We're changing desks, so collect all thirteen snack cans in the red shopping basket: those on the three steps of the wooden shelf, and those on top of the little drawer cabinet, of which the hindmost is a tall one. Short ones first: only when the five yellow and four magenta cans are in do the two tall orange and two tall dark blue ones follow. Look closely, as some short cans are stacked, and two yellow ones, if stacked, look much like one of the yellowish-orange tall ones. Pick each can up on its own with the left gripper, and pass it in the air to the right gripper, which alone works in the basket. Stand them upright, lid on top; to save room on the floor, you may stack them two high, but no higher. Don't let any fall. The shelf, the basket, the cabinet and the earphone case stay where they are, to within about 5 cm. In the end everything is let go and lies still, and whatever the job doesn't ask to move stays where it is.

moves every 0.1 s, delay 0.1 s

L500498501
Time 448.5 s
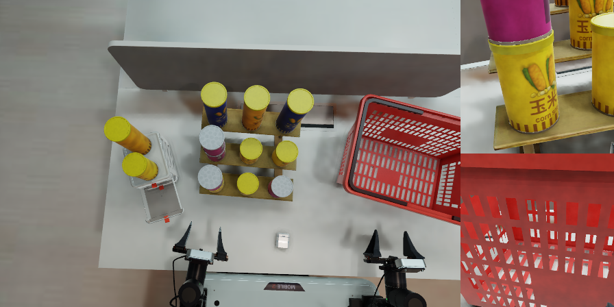C579 R622727229505503600600504495088 L479730237519507598598506480088

L500495502
L500488506500500499500
L500479509500501498500
L502466517502502497500
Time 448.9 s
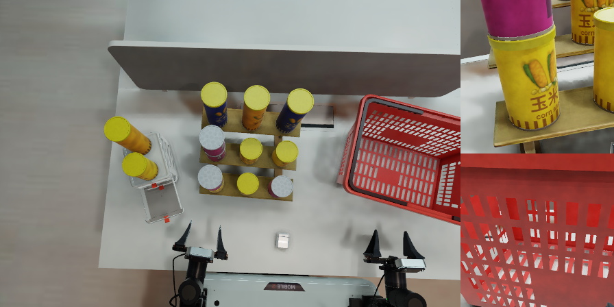C579 R622727229505503600600504495088 L479729239519510598598505481088

L504459523503503496500
L504455530505503496500
L504455534505503495500
L505467531505502496500
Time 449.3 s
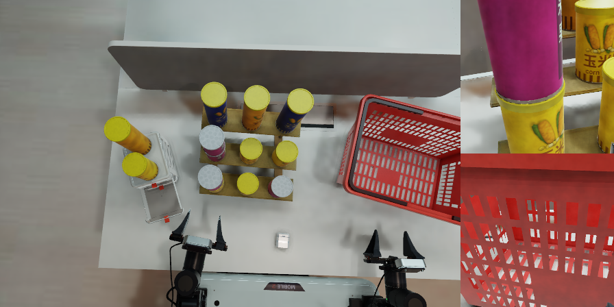C579 R622727229505503600600504495088 L480717248521510597598502479088

L505478527505502497500
L504488518503501499500
L504490512504501499500
L503492506503501499500
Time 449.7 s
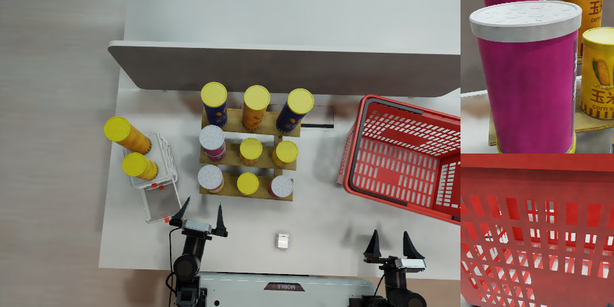C579 R622727229505503600600504495088 L481712257522507597597500478088

L501493502
L501493500
L501494500
L501494501
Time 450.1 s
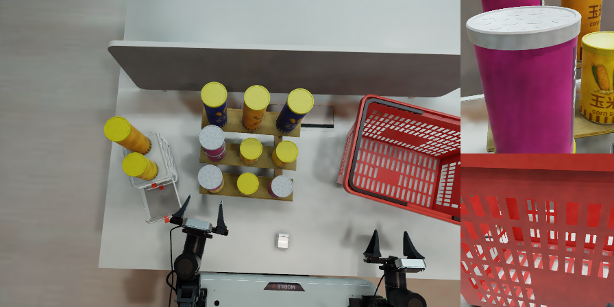C579 R622727229505503600600504495088 L481712258523506597597500477088

L501494501
L501495500
L501497500
hold
hold
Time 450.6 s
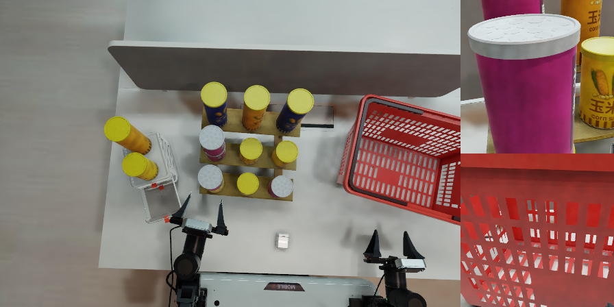C579 R622727229505503600600504495088 L481711258523505597597500477088

hold
hold
L501501504
L503502508
L506504518
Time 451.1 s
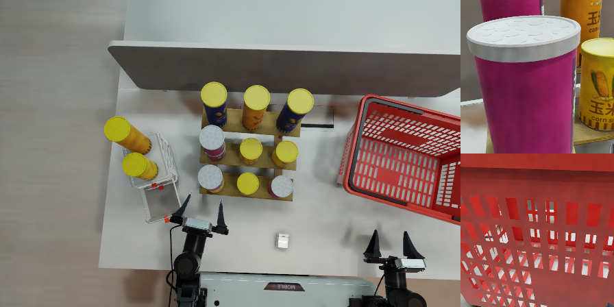C579 R622727229505503600600504495088 L482711259524506597597499476088

L508505527
L507505531
L506503531
L503501524
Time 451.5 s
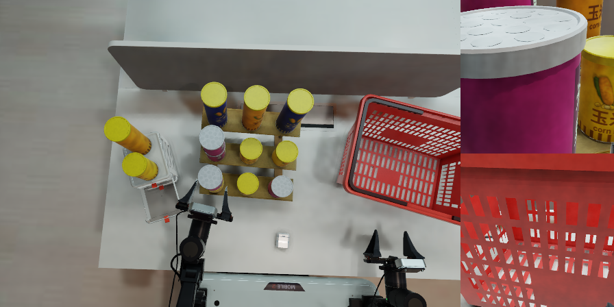C579 R622727229505503600600504495088 L486715271525506597597499475088

L502501516
L500500508
L499500503
hold
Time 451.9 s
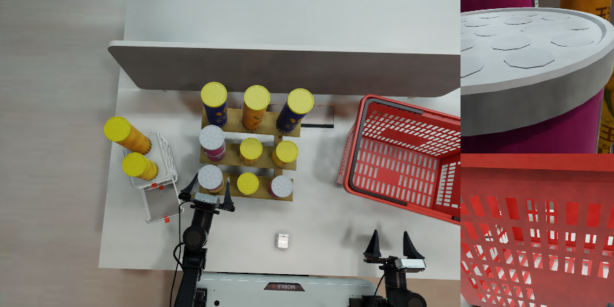C579 R622727229505503600600504495088 L487715275524505597597500475088

hold
hold
hold
hold
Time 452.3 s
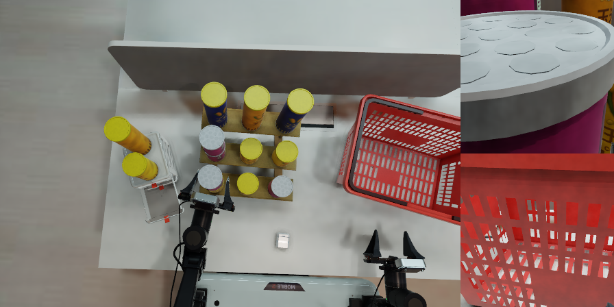C579 R622727229505503600600504495088 L486715275524505597597500476088

hold
hold
R498499500499499499500 L500500500500500500460
R496498500497498499500 L500500500500500500460
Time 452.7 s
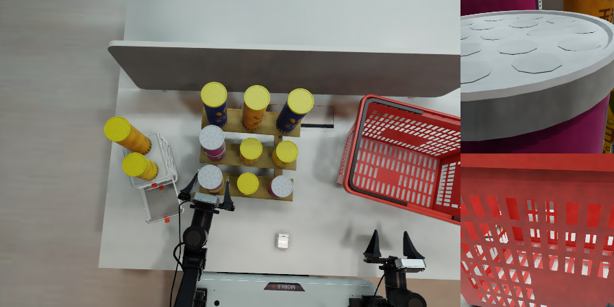C579 R622727229505504600600504495088 L486715275524505597597500476075

R492494500494495497500 L500500500500500500460
R487491499492492496500 L500500499500500500460
R480489499488487494500 L500496499500500500460
R476489498485484492500 L501492498500500500460
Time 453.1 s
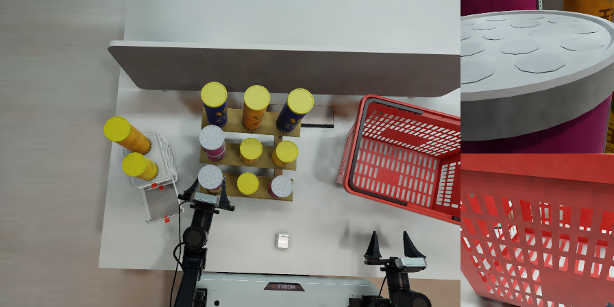C579 R619724229499512599600500501088 L486715275523505597597500477066

R472487497483480490500 L505487494500503500490
R470487496481478490500 L509484491501505500490
R469486495482476489500 L522485482502512500490
R469487493483475489500 L533488474501518500490
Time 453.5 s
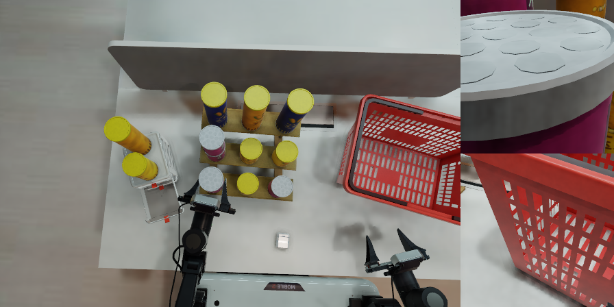C579 R609716229476537590595491529088 L489710271528505596596499472066

R470487492484475489500 L547492463501526500490
R470486492485474489500 L554497456500531500490
R471486492486473490500 L559501451500535500490
R471486491487472491500 L560503448500536500490
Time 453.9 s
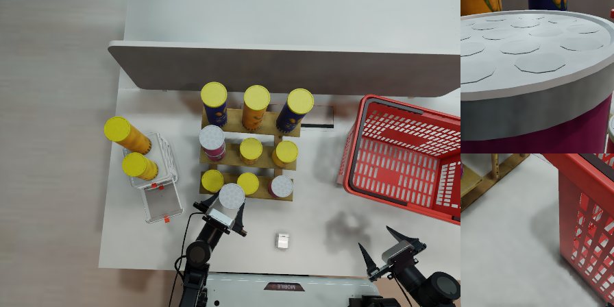C579 R598709228457557570580488559088 L508707256561503579579498439066

R471485490489471492500 L559505447501536501490
R471485489490470493500 L557505447501535501490
R471484488491469494500 L556504448502535501490
R472484488491469495500 L555503450503534501490
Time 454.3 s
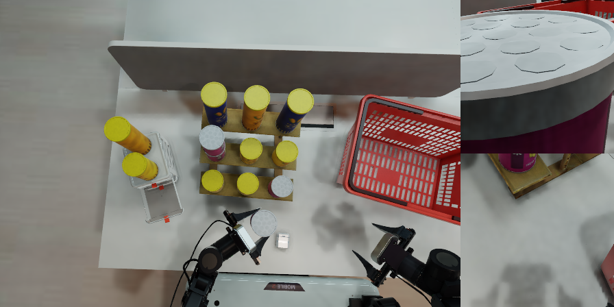C579 R589704227445569547557490582088 L528709239587504549549498413066

R472484487492469497500 L553499460503531501490
R471484486492469499500 L551494470503527500490
R473485486493472501500 L546494483502520500490
R475487487494475502500 L541495490501514499490
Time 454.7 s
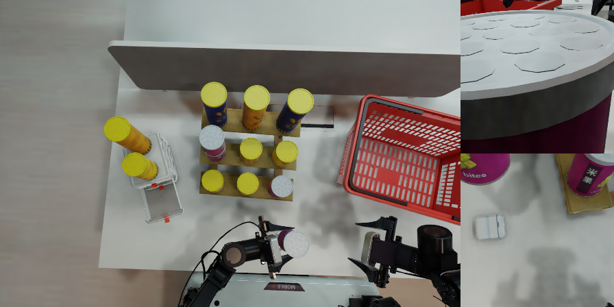C579 R579697226436575518523496597088 L548711225599506513513497401066

R477489487496480502500 L528496496501507499490
R478491488496484503500 L518496498501503499490
R482494491497491502500 L509496501
R485497492497496502500 L503496501
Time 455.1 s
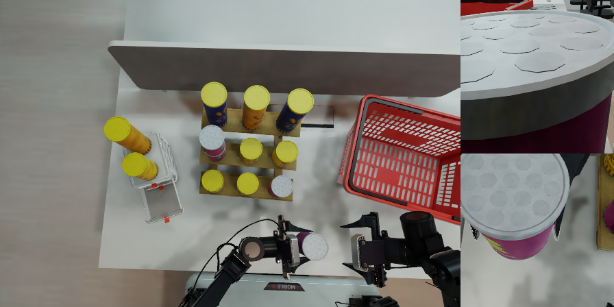C579 R570693224433574500499499600088 L559711223600506504504497400066

R492498494498498502500 L501496500
R496498497 L500496500
R498498497 L500496500
R498499497 L500496500
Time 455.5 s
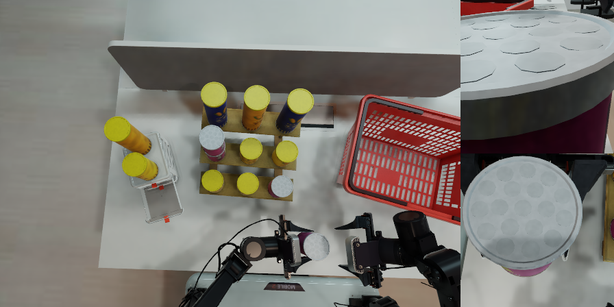C579 R569693223433574499498499600088 L559711223600506504504497400066

R498499497 L500496500
R498499497 L500497500
R498499497
R499499497
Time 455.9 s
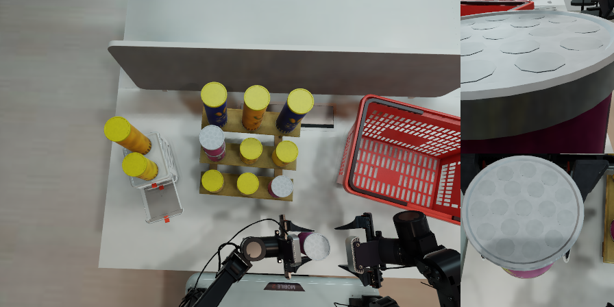C579 R568693223432574498497500600088 L559710223600506504504498400066

R500500498
hold
hold
hold
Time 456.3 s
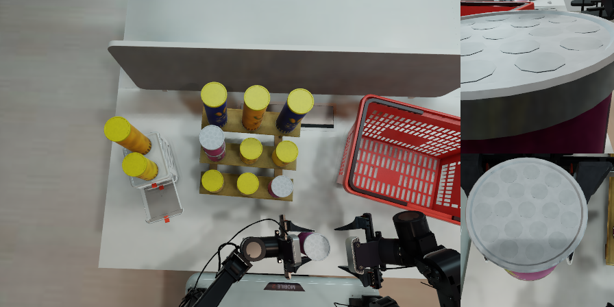C579 R568693222432573497497501600088 L559710223600505504504498400066

hold
R495502500500501498500
R489504500500501496500
R480510503501501491500
R475513506501501488500
R475512506502502491500
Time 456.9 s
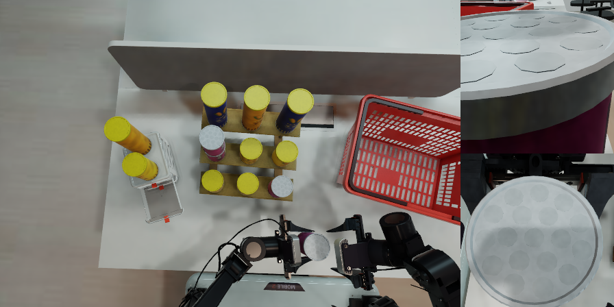C579 R561696221438579495495503600088 L559710223600505504504498400066

R479510505502502495500
R482507505502502498500
R484507505
R492504504
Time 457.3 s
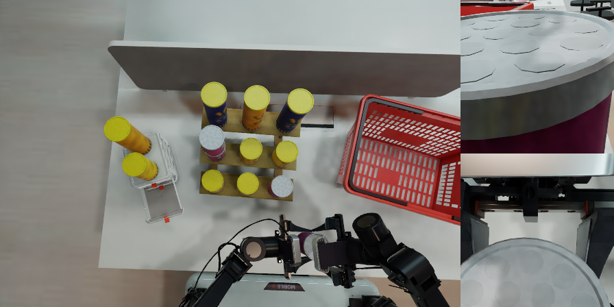C579 R554699222441581495496503600088 L559710223600505504504498400066

R497502504
R500501504
R501500504
R501500504
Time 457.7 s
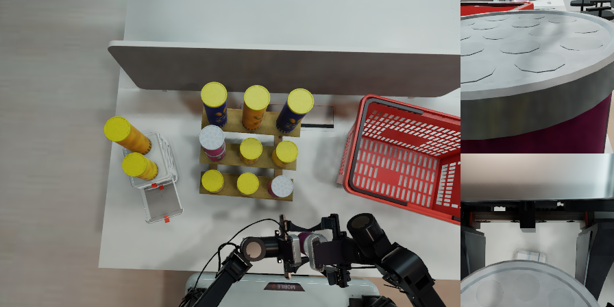C579 R552699222441581495497503600088 L559710223600505504504498400066

R501500504
R500500503
hold
hold
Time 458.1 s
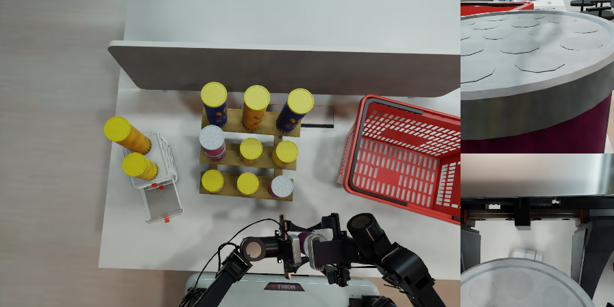C579 R553700223442581497497502600088 L559710223600505504504498400066

hold
hold
R500500500500500500460
R500500500500500500460
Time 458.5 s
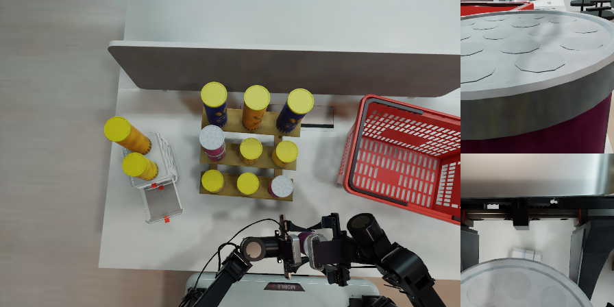C579 R553700223442581497497502600081 L559710223600505504504498400066

R500500500500500500460
R500500500500500500460
R500500500500500500460
R500500500500500500460
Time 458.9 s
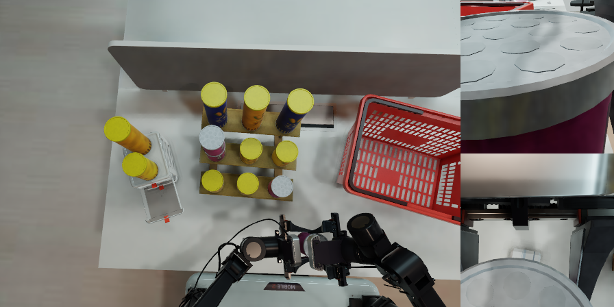C579 R553700223442581497497502600067 L559710223600505504504498400066

hold
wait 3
L500500500500500500522
L500500500500500500522
L500500500500500500518
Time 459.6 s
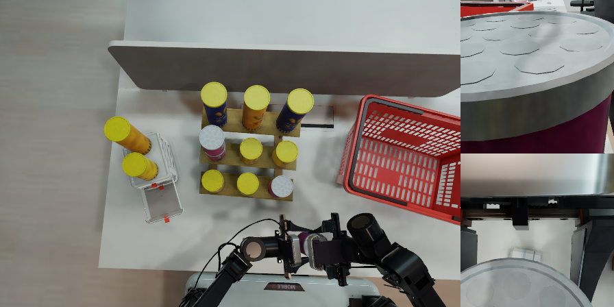C579 R553700223442581497497501600067 L559710223600505504504498400076

L500503500
L500503500
L500503499
L500503500
L500502500
L500502499
R504497500 L497502500
R509494500 L493502500
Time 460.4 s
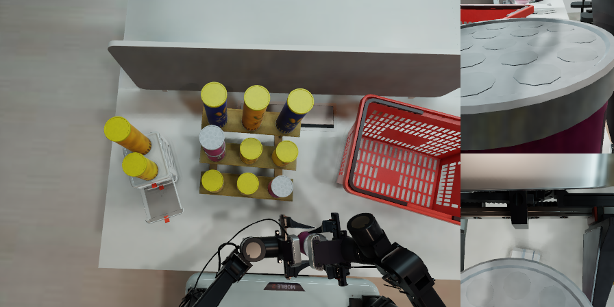C579 R553700223442582497498501600067 L559709223600505504504499400087

R519489503500504500490 L485500499
R527485505500507500490 L478498499
R538479510500515500490 L469499500500499500500
R544476513499522499490 L463501501500498500500
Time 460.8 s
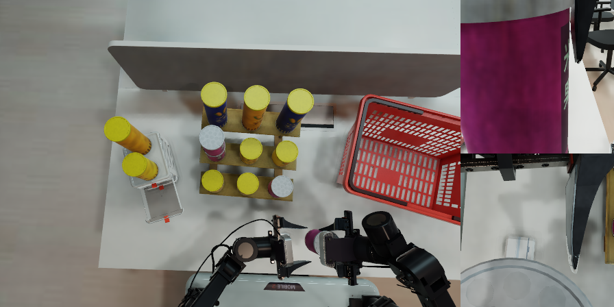C579 R560695225442582502506501600067 L552709223600505504504498400087

R549475523501528500490 L456506505500492501500
R552476532503532500490 L453509508500488501500
R553478542505534501490 L451514515500482501500
R552479548507533502490 L451516519500478502500
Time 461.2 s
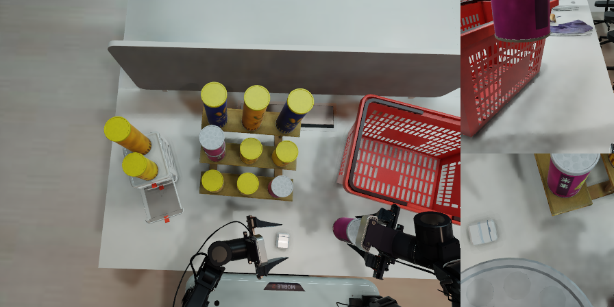C579 R582684237448580529546498589067 L532712227598505521521499402087

R551484554508533502490 L452517522499475502500
R551489558508533502490 L454518525499474502500
R550499556507531502490 L455520526499473502500
R549508554505529502490 L455519525499473502500
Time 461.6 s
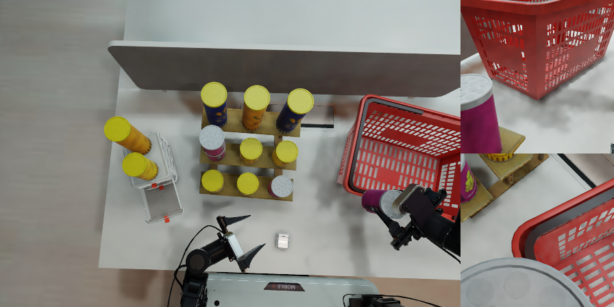C579 R601681257463575554578493562067 L514719236586508551551499414087

R545519548502527501490 L455517525499472502500
R542526543501525500490 L455516525498472502500
R542536539499525500490 L455516524498473502500
R543544538498526500490 L455516523497473502500
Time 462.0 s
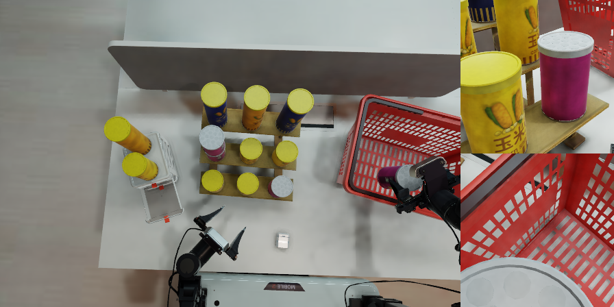C579 R615690271479576562592495538067 L500725244566511574575499434087

R544552535497526501490 L460514521497476502500
R542554531497526501490 L463513520497478502500
R540555528498525501490 L470511517498482502500
R538556527499525500490 L476508515499485501500
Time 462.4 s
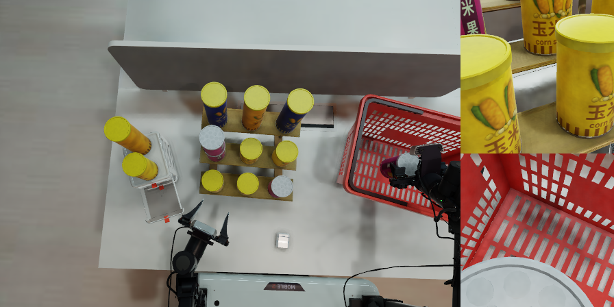C579 R629713282496581559600499508067 L486731251541517589591499458087

R537556525501524500490 L485506514500490501500
R535553523502523500490 L492504513500494500500
R530543520502518500490 L497501510501497500500
R525535517503515499490 L499497508
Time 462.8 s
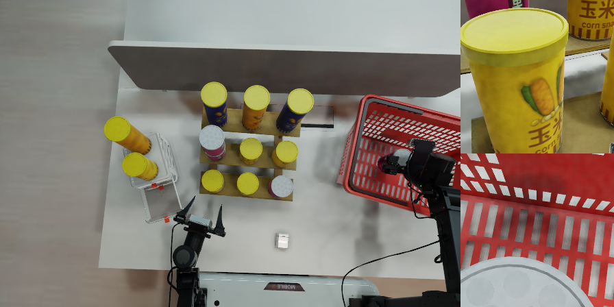C579 R642739289511583554598500479067 L481736256531520593595499469087

R517521513503509498490 L499496505
R512512511503506498490 L499496503
R508502507502503498490 L499496502
R507499504502502498490 L499497502
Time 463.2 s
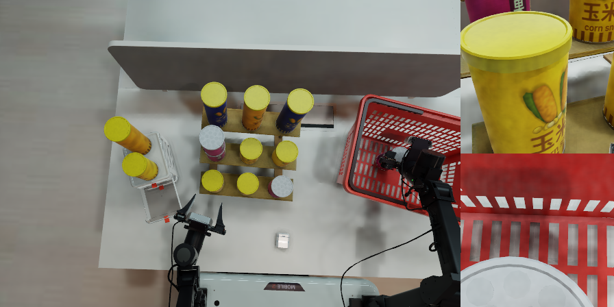C579 R645746292515583554596501472067 L481735257531519593595500469087

R507496502502502498490 L499497502
R506496502502502498490 L499497502
R506496502501502498490 L499498501
R505496502
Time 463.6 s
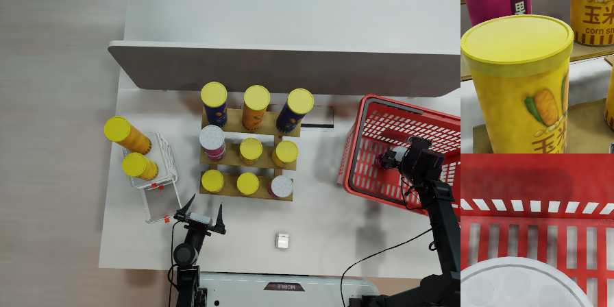C579 R645746293515583554596501471067 L481735257530519593595500469087

R504497501
R503499500
R502499501
hold
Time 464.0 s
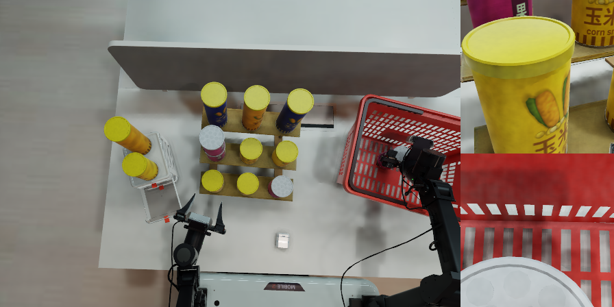C579 R646745293517582555595500470067 L481735257530518594595500469087

hold
hold
R501501503 L501501503
R501503505 L501502505
R503507510 L503503510
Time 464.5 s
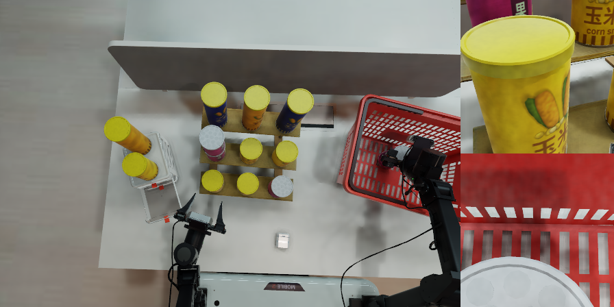C579 R647746294517582555595500470067 L481735258530519593595500469087

R505510515 L504505515
R505510514 L506508523
R504509511 L508509528
R502507507 L508507528
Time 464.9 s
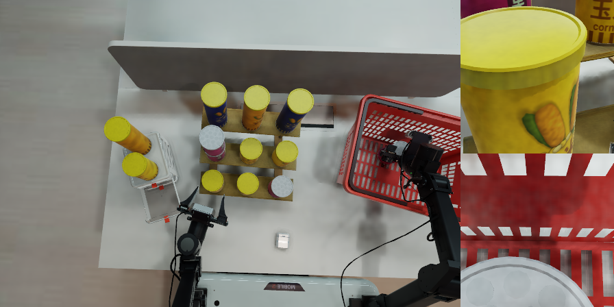C579 R649749299518582554595500469067 L484739266531520593595499469087

R500506504 L507506526
R500503501 L505504519
L503504512
L501501505
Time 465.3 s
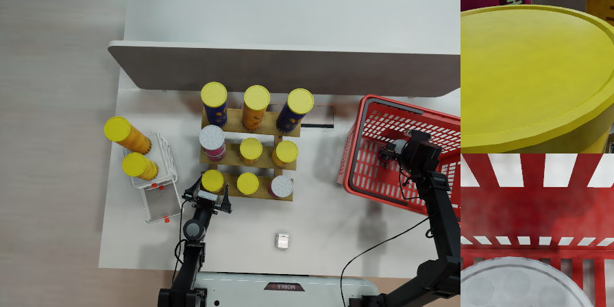C579 R649750300518582555595500469067 L486742274530519593595500469087

hold
hold
hold
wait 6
R499501500500500500522 L500500500500500500460
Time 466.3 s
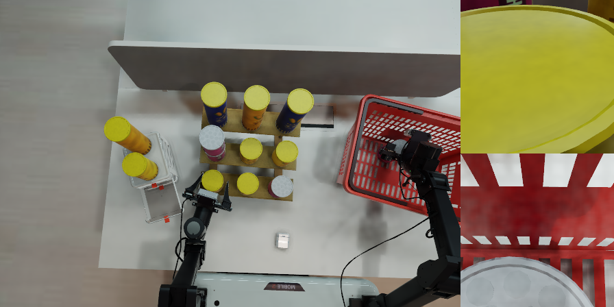C579 R649751300518582555595500470067 L486742275530519593595500469087

R499501500500500500522 L500500500500500500460
R499500500500500500518 L500500500500500500460
L500500500500500500460
L500501500500500500460
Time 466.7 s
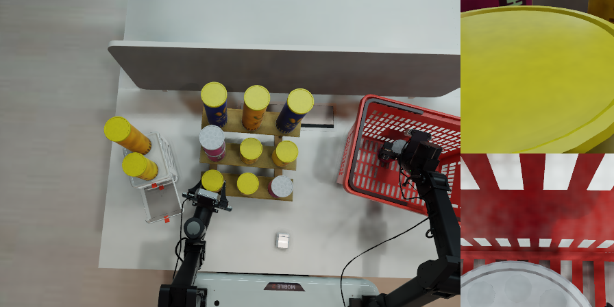C579 R649750300518581555595500470087 L486742275530519593595500469066

L500501500500500500460
hold
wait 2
R500496497 L500498500
R500490496 L500495499
